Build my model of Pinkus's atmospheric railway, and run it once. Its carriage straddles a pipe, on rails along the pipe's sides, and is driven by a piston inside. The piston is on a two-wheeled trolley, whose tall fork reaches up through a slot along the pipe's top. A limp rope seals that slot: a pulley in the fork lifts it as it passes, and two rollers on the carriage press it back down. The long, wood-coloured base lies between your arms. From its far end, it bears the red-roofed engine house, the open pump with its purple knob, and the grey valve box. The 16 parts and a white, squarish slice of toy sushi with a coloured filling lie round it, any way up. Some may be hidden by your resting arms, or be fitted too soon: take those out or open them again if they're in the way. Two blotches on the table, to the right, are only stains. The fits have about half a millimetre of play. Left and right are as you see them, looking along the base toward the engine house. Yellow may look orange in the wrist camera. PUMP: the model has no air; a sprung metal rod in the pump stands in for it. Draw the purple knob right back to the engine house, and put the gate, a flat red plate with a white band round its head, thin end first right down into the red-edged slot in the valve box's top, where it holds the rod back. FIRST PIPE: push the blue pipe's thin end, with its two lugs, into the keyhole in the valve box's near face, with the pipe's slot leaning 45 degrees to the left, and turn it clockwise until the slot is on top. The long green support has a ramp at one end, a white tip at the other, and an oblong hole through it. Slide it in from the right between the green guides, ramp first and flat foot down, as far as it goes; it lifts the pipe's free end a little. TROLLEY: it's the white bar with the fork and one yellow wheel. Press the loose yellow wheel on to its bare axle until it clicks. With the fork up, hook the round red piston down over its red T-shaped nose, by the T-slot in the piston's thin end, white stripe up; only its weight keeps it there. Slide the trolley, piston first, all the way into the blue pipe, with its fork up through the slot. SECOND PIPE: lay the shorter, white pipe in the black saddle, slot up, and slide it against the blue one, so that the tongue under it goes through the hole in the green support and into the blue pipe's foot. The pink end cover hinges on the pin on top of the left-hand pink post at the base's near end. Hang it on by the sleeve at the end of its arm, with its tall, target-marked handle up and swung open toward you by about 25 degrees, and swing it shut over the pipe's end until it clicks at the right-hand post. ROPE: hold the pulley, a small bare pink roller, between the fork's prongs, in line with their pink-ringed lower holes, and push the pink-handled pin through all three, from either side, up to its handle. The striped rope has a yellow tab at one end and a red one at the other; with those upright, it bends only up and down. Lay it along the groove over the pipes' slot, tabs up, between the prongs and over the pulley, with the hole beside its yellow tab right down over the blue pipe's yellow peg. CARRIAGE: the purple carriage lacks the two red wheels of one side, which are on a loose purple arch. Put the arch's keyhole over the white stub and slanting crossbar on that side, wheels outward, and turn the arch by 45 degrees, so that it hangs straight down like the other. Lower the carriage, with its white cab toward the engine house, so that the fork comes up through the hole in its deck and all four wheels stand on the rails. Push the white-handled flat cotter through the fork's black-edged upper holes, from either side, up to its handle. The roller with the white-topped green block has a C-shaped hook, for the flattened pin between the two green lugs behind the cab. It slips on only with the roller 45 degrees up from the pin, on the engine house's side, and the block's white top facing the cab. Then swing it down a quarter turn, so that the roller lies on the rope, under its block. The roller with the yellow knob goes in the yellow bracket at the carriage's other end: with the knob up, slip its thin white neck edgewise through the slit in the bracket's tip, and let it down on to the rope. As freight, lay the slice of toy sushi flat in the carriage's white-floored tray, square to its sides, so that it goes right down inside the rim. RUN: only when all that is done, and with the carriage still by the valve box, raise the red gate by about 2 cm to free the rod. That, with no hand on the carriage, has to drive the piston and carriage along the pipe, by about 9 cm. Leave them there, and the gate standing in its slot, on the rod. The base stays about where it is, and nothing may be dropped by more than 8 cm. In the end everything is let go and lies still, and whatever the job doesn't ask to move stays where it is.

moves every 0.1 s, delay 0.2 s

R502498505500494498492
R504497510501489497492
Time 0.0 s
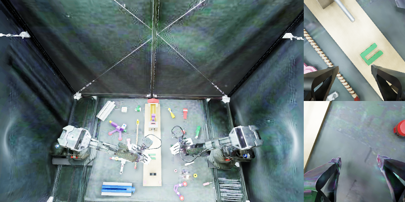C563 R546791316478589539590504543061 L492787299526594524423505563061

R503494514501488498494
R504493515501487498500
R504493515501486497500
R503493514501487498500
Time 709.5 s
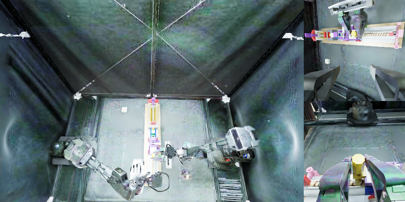C563 R506762291404528499498499600019 L489731274515586549500450587056

R500499500500500500520
R500499501500500499517
hold
R503497501
R506495500
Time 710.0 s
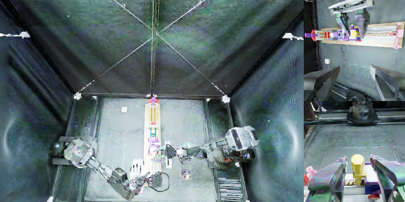C563 R506763291404528499498500600038 L489731274515586549500450587056

R508494501
R508494501
R507494500
R507494499
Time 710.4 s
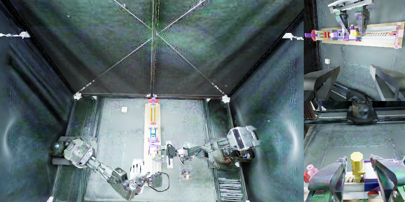C563 R508762291404529499499500600038 L489731274515586549500450587056

R507495499
R506495499
R506497499
R505496498
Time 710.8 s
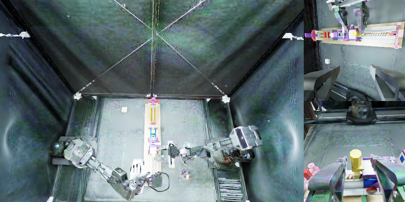C563 R510761292404529499499500600038 L489731274515586549500450587056

R506496498
R505496499
R505497499
R506497498
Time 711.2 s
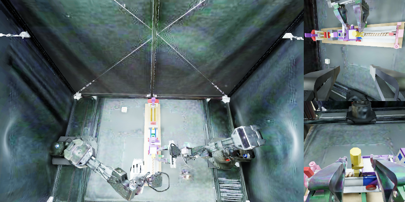C563 R512761292404529499499500600038 L489731274515586549500450587056

R506497498
R506496498
R505496499
R503497499
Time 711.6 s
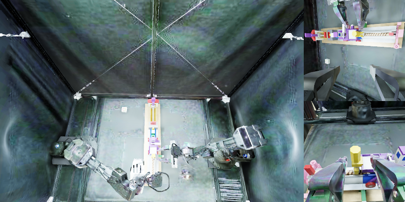C563 R514760292404529499499500600038 L489731274515586549500450587056

R501498498
R501499498
R501499498
hold
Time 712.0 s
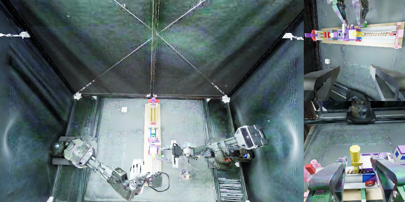C563 R515760292404529499499500600038 L489731274515586549500450587056

hold
hold
hold
hold
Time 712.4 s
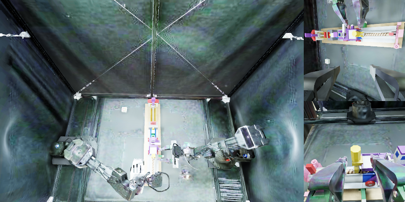C563 R515759292404528499499500600038 L489731274515586549500450587056

hold
L495506513498500501500
L491513525497500501500
L489516535495500500500
L491510528496499500500
L491511527496499500500
L489515529496500501500
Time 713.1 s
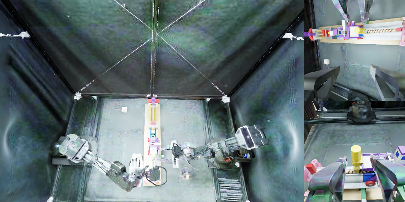C563 R515759291404528499498500600038 L487736282514587547502453588056

L488517535495500501500
L491512527496499500500
L491513527496499500500
L489516529496500501500
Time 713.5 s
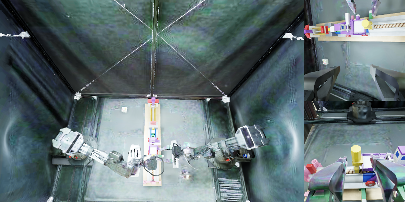C563 R515759291404528499498500600038 L484741291513589543503457590056

L488518535495500501500
L491513527496499501500
L491513526496500501500
L489517528496500502500
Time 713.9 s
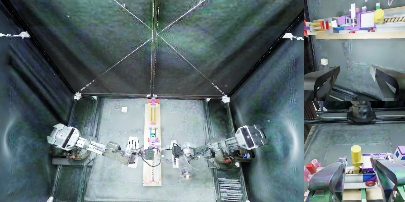C563 R515759292404528499498500600038 L480746302512591539503461592056

L488519535495500501500
L491514526496499501500
L491514525496499501500
L490517527496500502500
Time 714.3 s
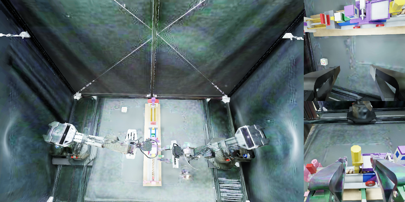C563 R515759292404528499498500600038 L477751312510593535504465593056

L488521534495499501500
L491515526496499501500
L491515525496499501500
L489517527495500501500
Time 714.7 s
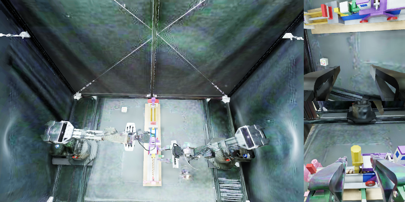C563 R515759292404528499498500600038 L474756321509595531505469595056

L488520534495499501500
L490515526496499501500
L491515524496499501500
L490518527495500501500
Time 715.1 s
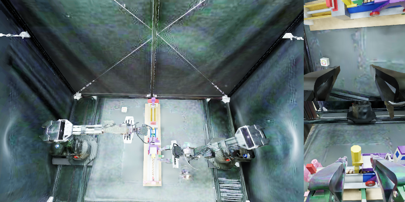C563 R515759292404528499498500600038 L470761331507596526506473596056

L488521534495499501500
L491517525496498501500
L491519524496499502500
L490521526495500503500
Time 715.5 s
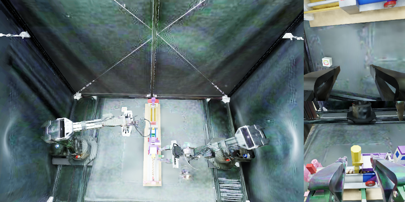C563 R515759292404528499498500600038 L467766341507597523506477597056

L487523534494499503500
L489519525495498502500
L491519524495499501500
L491521526495500502500
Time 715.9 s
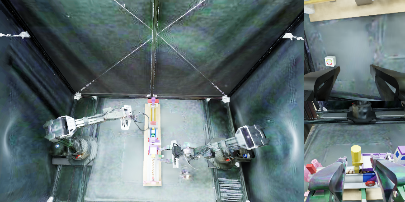C563 R515759292404528499498500600038 L463771351505598519507481598056

L488524533494499502500
L491518525496498501500
L494515526496498500500
L494517528495499500500
